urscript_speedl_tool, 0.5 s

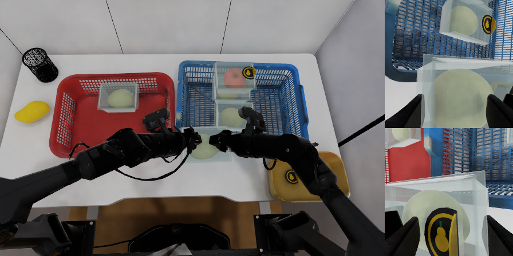R 102 690 248, -59 74 33, 78 62 1, 57. L 12 689 249, 57 75 34, 78 -62 6, 54. Camera 902, 3 92 39, 100 -3 0

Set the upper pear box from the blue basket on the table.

speedl(in_tool([-0.112, -0.052, 0.056, 0.02, -0.05, -0.04]), a=5) # right
rq_move(119) # right
speedl(in_tool([-0.067, -0.103, -0.056, 0.02, 0.02, -0.04]), a=5) # left
rq_move(127) # left
